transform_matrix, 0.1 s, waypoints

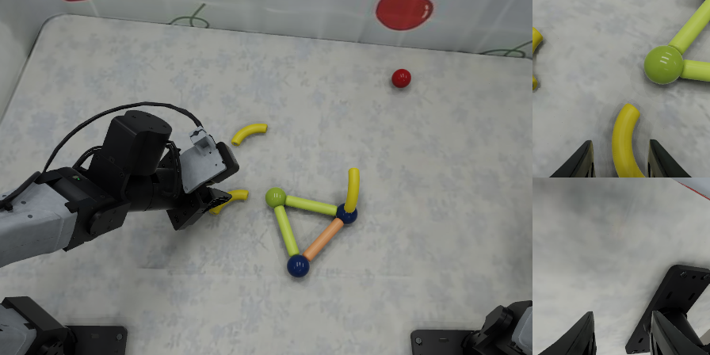R 130 -416 101, -27 12 -95, -92 -31 23, 36. L 237 80 61, 32 -62 -71, -89 -46 0, 34. Camera -20 -1 678, 41 1 -91, 1 -100 -1
right matrix: 0.265 -0.924 -0.274 0.130 -0.945 -0.305 0.115 -0.416 -0.190 0.229 -0.955 0.101; gripper: 0.036
left matrix: 0.328 -0.888 0.322 0.237 -0.635 -0.460 -0.621 0.080 0.699 -0.001 -0.715 0.061; gripper: 0.034

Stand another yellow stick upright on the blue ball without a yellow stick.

right matrix: 0.261 -0.925 -0.276 0.130 -0.947 -0.301 0.115 -0.416 -0.190 0.232 -0.954 0.101
left matrix: 0.332 -0.887 0.322 0.239 -0.632 -0.462 -0.622 0.076 0.700 0.003 -0.714 0.049
